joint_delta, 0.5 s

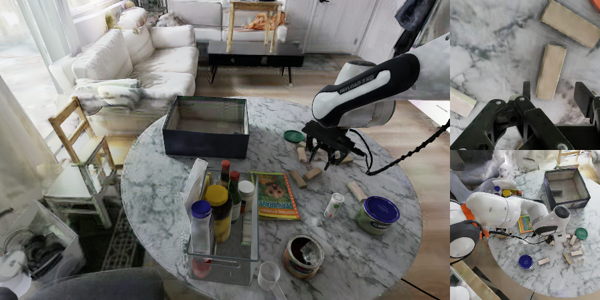R joints 9 37 -30 -103 27 136 49, 625 -199 64, 2 0 -100, 99 11 2, 53. Camera 369 454 597, 59 -51 -63, -63 -78 5

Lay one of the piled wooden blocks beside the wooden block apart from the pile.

R516520480548500452604499
